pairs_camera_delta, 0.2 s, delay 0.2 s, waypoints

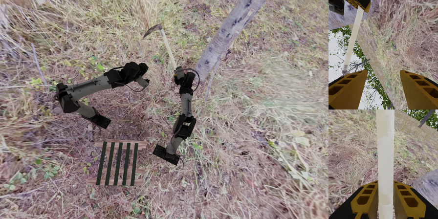R 106 -276 949, -27 -71 65, 90 -42 -8, 21. L -142 -259 817, 41 -48 77, -64 44 62, 66. Camera 1100, 14 -27 -95

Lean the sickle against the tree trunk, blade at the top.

R: position x=+26 y=-19 z=+15 rotation rx=-0.8 ry=-5.7 rz=+15.6 grip=-21 | L: position x=-24 y=+13 z=-34 rotation rx=+1.0 ry=+0.6 rz=-1.3 grip=+1
